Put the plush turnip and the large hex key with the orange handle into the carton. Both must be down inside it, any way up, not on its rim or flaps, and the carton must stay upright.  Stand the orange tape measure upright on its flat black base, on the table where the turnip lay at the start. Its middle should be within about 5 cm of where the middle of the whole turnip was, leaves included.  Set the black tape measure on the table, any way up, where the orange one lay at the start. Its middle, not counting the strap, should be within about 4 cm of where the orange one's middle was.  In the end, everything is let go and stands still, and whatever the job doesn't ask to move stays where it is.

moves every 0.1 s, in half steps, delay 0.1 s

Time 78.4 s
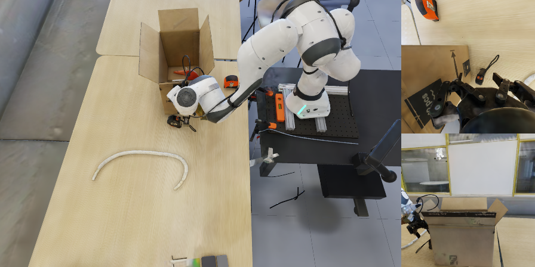C562 R482763420496591541499541409084e581634412

R408576474487524516500
R438560472492514511500
R459550471496506507500
R476544471497502506500
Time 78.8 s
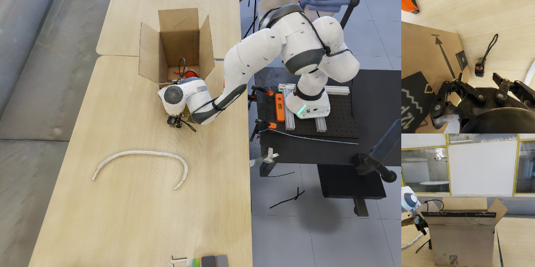C562 R469770420494593535481534408084e572643411

R484540470
R488540472
R488540475
R491538480
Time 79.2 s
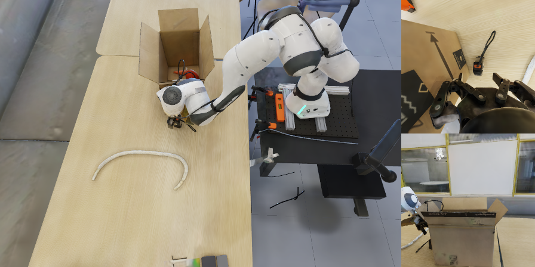C562 R467771419493594534480533408084e571645410

R494530489
R497516494
R497504500
R499494501
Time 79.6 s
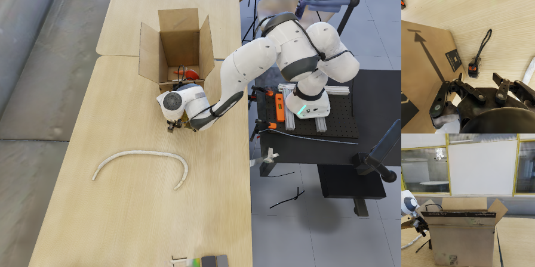C562 R466776416493594534480532407084e569648408

R500490506
R503490506
R506494503
R507494501
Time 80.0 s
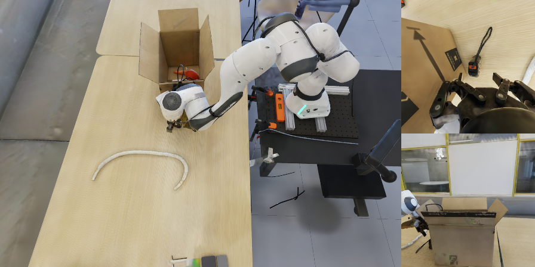C562 R465776417492594534480532408084e569648408

R507496499
R508496500
R507496501
R507496501
R507498501
R507498501
R507500501
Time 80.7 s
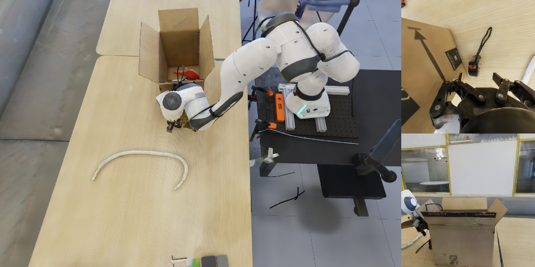C562 R465775416492594534480532408084e569648408

R506500500
hold
hold
hold
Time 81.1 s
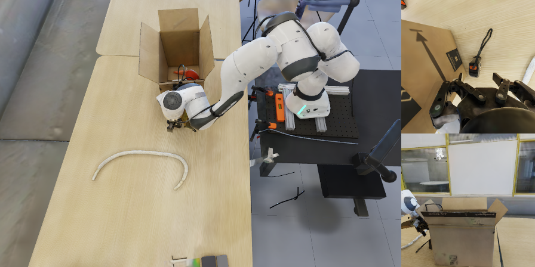C562 R466775417492594534480532408084e569647408

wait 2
R500514506499496499478
R499526513499494499478
R497542517499492499481
R490556521499492501490
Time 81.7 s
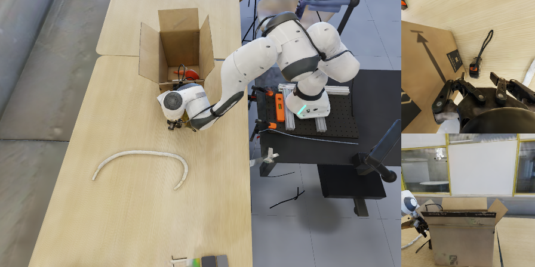C562 R467776417493594535481533408073e569647408

R483564520499494501500
R480566520499494504500
R477560514499494504500
R476552510499496504500
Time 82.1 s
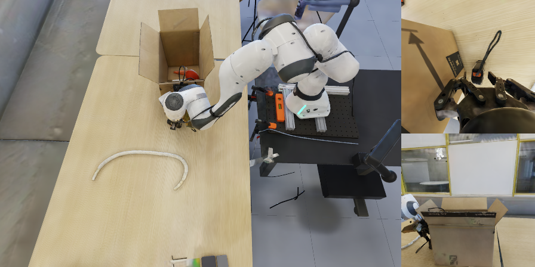C562 R468782421494594535482533407062e567650408

R476538504
R475528500
R475520497496496504460
R473518496496496504460
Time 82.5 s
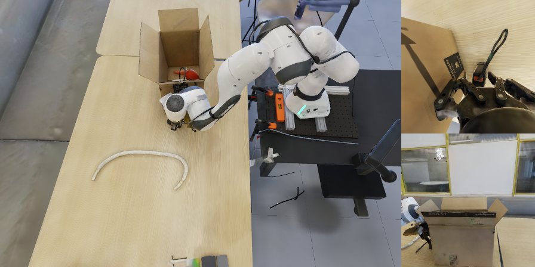C562 R469786422494593535483534407061e566652408

R475518497497496503460
R475518497499496504460
R477516500499498504460
R484518502500498503461
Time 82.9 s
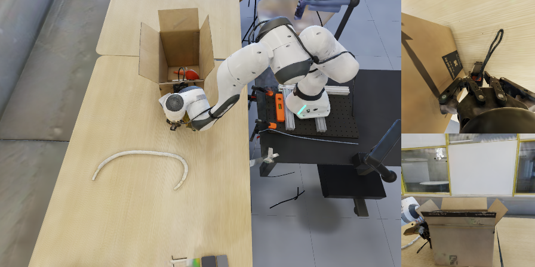C562 R467786421492594534483532407038e565652409

R493520501500498500463
R500520503500500500465
R503520503501500499465
R503520503501500499465
